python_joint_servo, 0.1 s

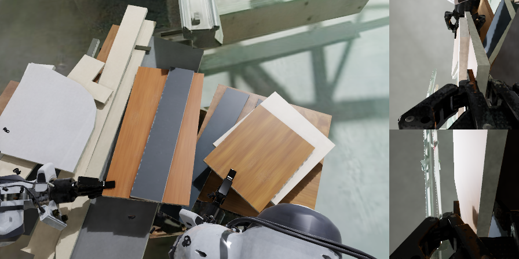R joints 55 31 5 -144 -85 91 84, 392 -151 43, 81 -59 -7, -5 6 -100, 48. L joints 18 35 8 -131 -67 82 68, 400 223 61, 0 -100 -3, -15 3 -99, 14. Camera 194 -11 913, 39 -5 -92, -12 -99 0
right.servo_j([0.952, 0.542, 0.085, -2.514, -1.492, 1.583, 1.470])
right.gripper.move(0.048)
left.servo_j([0.305, 0.614, 0.139, -2.282, -1.175, 1.425, 1.183])
left.gripper.move(0.014)

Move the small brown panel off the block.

right.servo_j([0.952, 0.546, 0.080, -2.510, -1.495, 1.581, 1.465])
right.gripper.move(0.008)
left.gripper.move(0.000)
